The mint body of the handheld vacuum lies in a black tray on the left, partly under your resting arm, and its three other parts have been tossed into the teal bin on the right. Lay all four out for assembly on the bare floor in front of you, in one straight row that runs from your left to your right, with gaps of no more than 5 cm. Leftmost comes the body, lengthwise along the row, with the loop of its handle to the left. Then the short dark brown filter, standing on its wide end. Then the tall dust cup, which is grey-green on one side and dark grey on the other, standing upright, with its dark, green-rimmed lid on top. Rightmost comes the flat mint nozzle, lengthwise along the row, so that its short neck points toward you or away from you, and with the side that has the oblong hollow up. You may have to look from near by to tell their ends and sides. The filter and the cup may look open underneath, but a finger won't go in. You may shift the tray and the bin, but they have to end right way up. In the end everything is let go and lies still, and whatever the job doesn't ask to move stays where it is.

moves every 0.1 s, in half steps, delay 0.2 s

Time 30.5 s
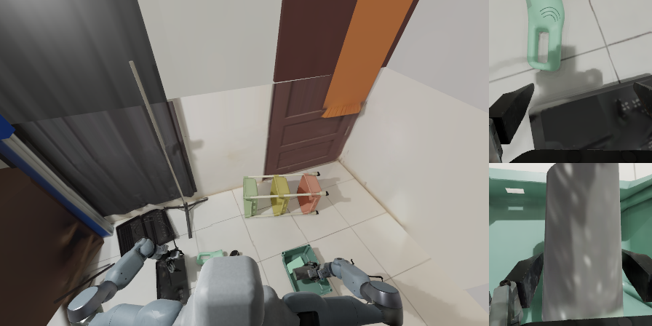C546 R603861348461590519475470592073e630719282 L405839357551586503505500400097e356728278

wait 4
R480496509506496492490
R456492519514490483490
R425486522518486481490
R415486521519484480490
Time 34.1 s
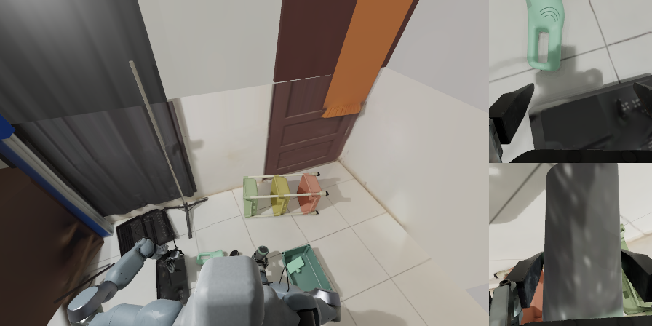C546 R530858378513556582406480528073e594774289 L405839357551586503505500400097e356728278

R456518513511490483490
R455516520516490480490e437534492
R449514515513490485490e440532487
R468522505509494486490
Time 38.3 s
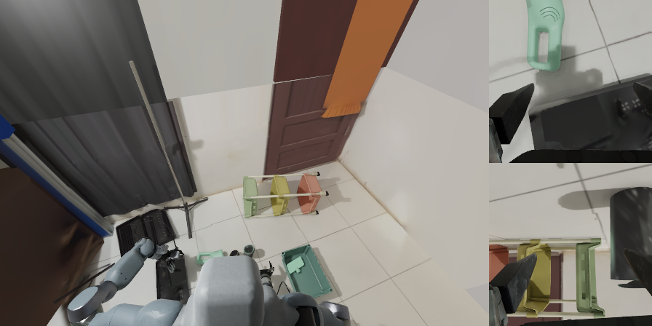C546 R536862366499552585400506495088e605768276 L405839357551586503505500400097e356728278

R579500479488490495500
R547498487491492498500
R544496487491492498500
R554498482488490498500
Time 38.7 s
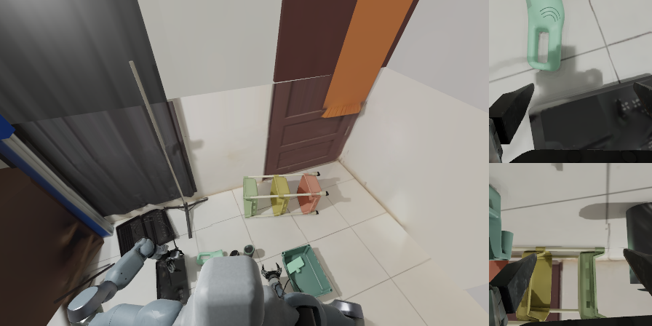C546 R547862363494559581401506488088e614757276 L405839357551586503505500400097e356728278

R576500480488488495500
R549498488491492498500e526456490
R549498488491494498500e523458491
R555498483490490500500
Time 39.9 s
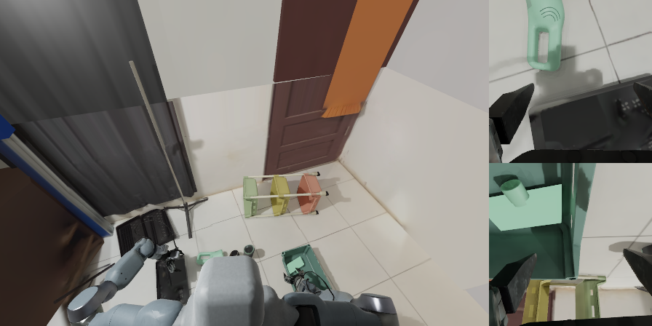C546 R580862352482576563406505467088e629727276 L405839357551586503505500400097e356728278

R585500485487490494500
R558500493493494496500
R548500495495494496500
R542500490494494498500
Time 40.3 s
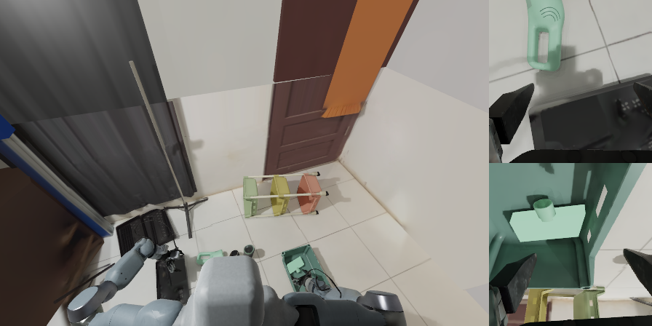C546 R591863348479581555408503461088e631720277 L405839357551586503505500400097e356728278

R550498492493494496500
R541500495494496498500
R534500497497496497500
R527498499497498497500
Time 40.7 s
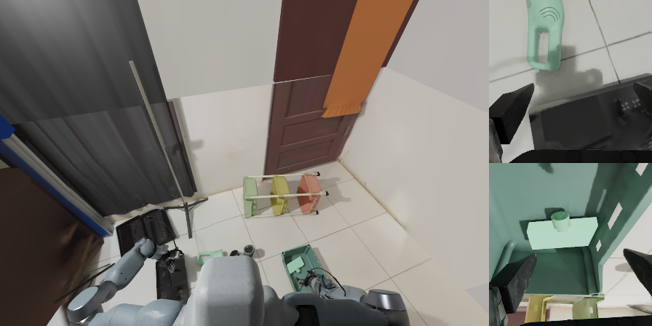C546 R597863346477583550410501456088e631717277 L405839357551586503505500400097e356728278

R524498499
R520498501498498499500
R518498500
R518498500498498499500
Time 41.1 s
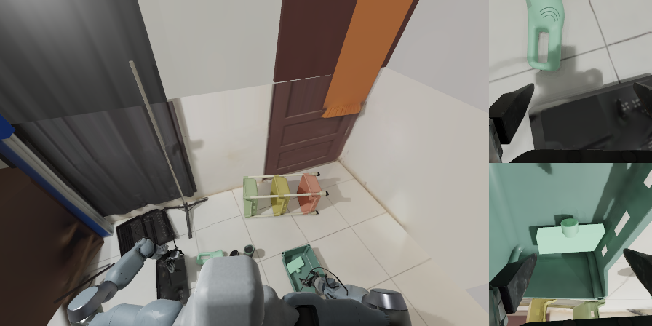C546 R601863345476584548411501455088e631715277 L405839357551586503505500400097e356728278

R518498500498498499500
R514498501
R510498503
R505500504
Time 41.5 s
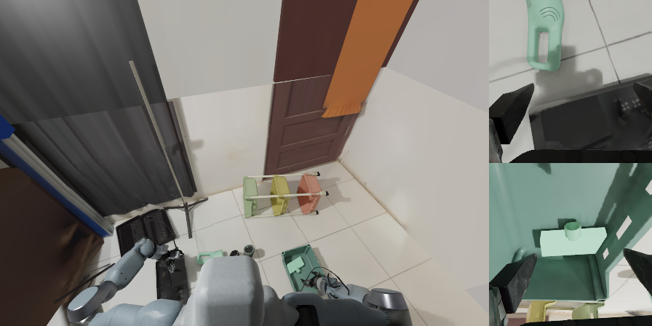C546 R603863344476585547411501454088e631715277 L405839357551586503505500400097e356728278

R505500504
R503498503
hold
hold
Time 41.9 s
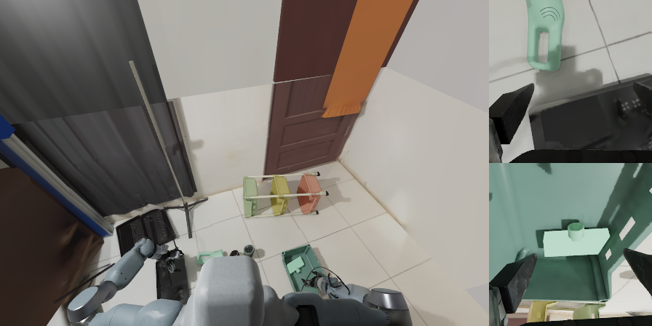C546 R604863344477585547411501454088e631715277 L405839357551586503505500400097e356728278

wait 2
R493522515498500499464
R487546528498500499464
R481558539500500500473
R488558537500502500491
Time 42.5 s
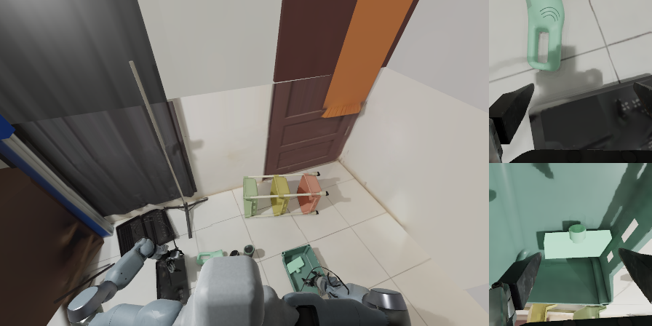C546 R602867347477585546411501454061e631719277 L405839357551586503505500400097e356728278

R493544531
R494538523
R496534520
R493530518
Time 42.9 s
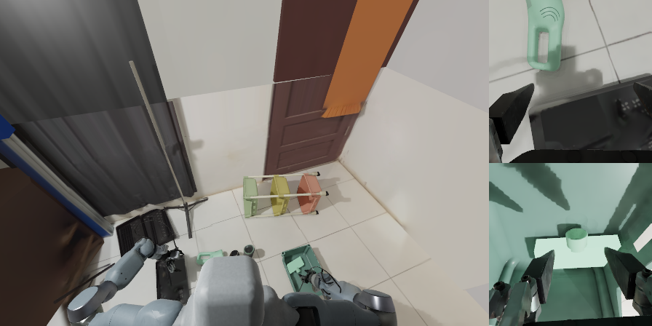C546 R600876353477585547411501454053e628731278 L405839357551586503505500400097e356728278

R496524515
R498514509
R498512506
R498514506
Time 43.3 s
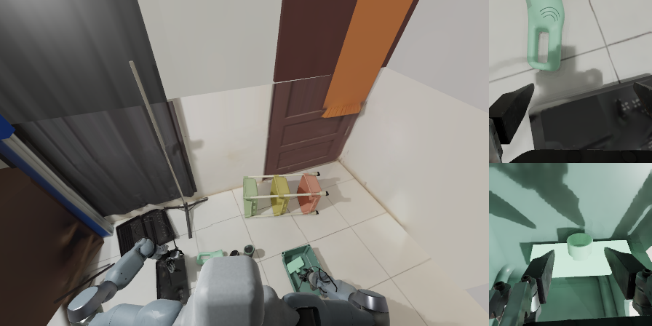C546 R599881356477585547411501454053e626736279 L405839357551586503505500400097e356728278

R495516506
R498514506
R499512504
R497512503
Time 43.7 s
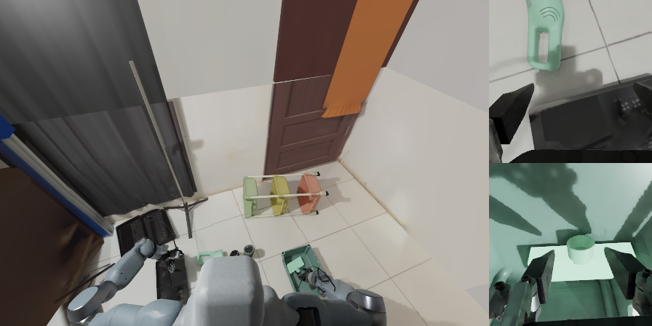C546 R598883357477585547411501454053e625739280 L405839357551586503505500400097e356728278

R497512503
R499508502
R500504500
hold
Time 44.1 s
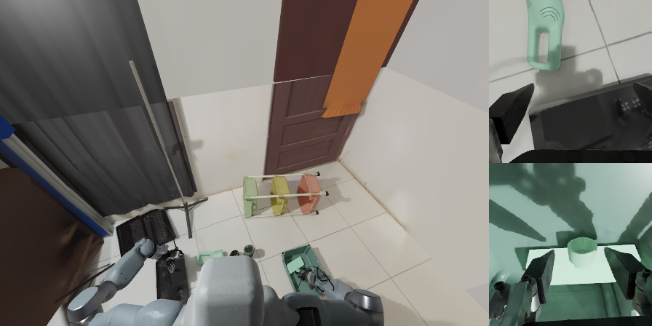C546 R598885358477585547411501454053e624741280 L405839357551586503505500400097e356728278

hold
hold
R500502497498500499460
R500502497498500499460
R497500500500500500460
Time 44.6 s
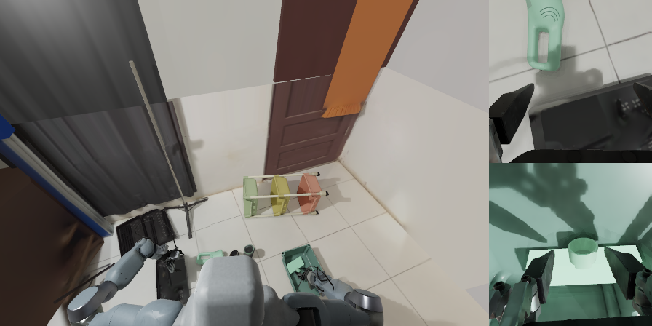C546 R598885358477586546411501454043e624741280 L405839357551586503505500400097e356728278

R497498500500500500473
R497498500500500500473
R500500500500500500473
R500476500
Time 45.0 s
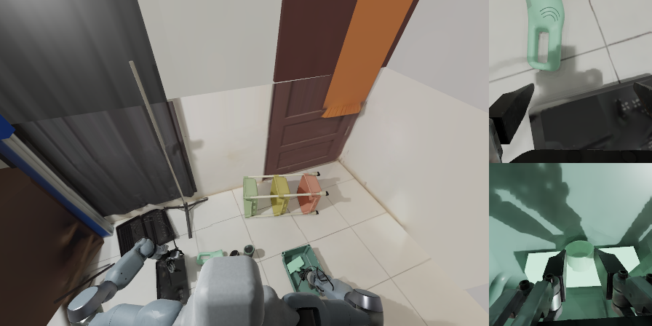C546 R598885358477586546411501454028e624740280 L405839357551586503505500400097e356728278

R503452500
R502418501
R497400500
R493410502
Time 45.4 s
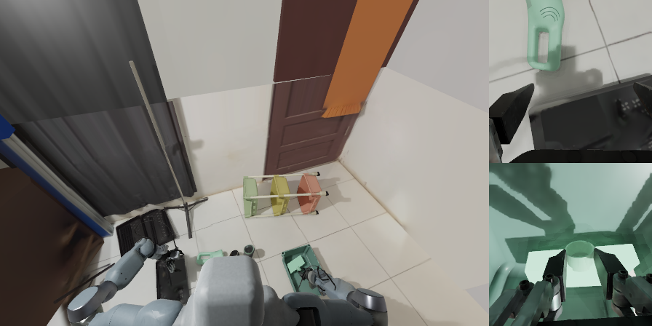C546 R599877358478586546411502455028e627733280 L405839357551586503505500400097e356728278

R489430501
R491464498
R496486499
hold
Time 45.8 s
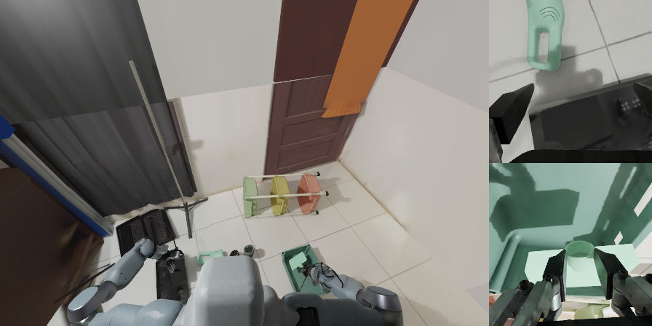C546 R598863358478586546411502454028e630722279 L405839357551586503505500400097e356728278

hold
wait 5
R493490499495508506490
R484480497490516515490
R476470501486522520490
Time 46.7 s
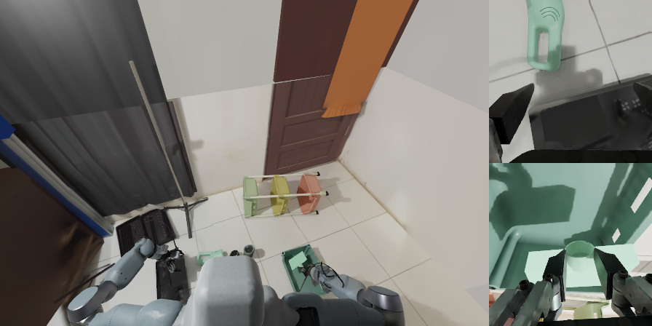C546 R598862357477586545410499457028e631720278 L405839357551586503505500400097e356728278

R474468500485526521490
R469464503487526523490
R470464499485526521490
R472464500485526521490
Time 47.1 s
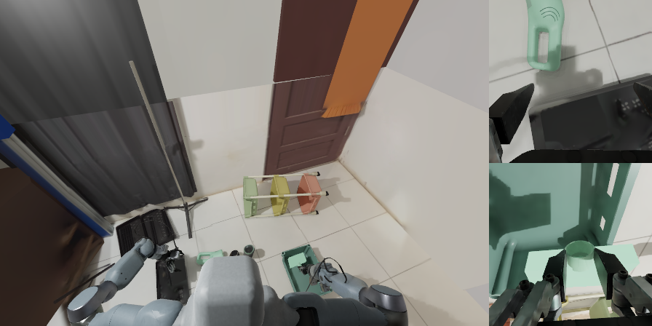C546 R593857356472587541405481475028e631716278 L405839357551586503505500400097e356728278

R470464502485526521490
R470466502484526523490
R470464502487526523490
R473464501487526523490
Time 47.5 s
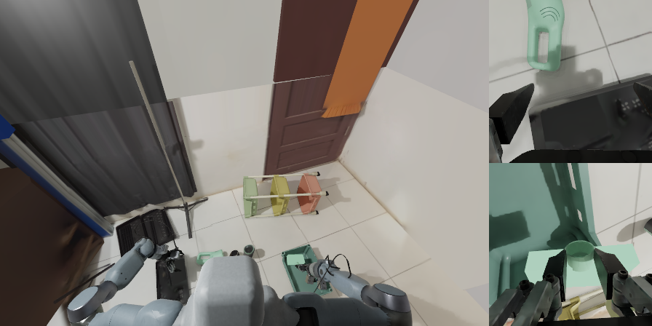C546 R587850355466587536407464498028e632711278 L405839357551586503505500400097e356728278

R473466498485526521490
R473468498485526521490
R472470500485526521490
R473480498484526523490
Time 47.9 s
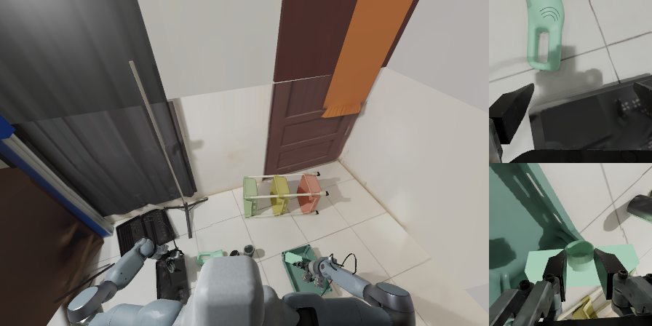C546 R582843355459585534416451521028e632708278 L405839357551586503505500400097e356728278

R474486500484526523490
R477494499485526521490
R477500499485526521490
R474504497482526522490
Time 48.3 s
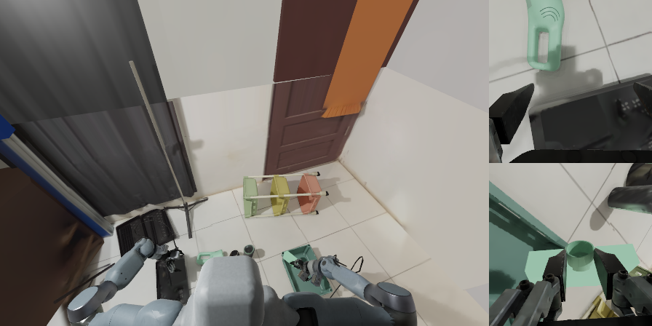C546 R576840355452581533431442542028e632708277 L405839357551586503505500400097e356728278

R475506495482528522490
R477506497485528521490
R477508494484526520490
R475506493482526522490
